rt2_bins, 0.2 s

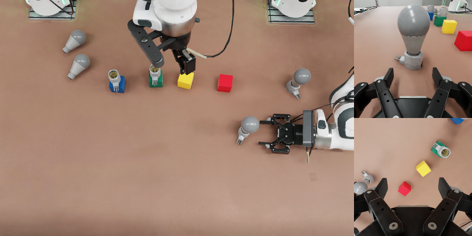R 457 20 332, 0 0 -100, -83 -56 0, 85. L 579 329 31, -13 -95 -28, -99 14 0, 77. Camera 859 22 1042, -31 0 -95, 0 100 1

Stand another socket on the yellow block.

0 128 128 128 128 128 128 9 125 111 128 128 128 128 43
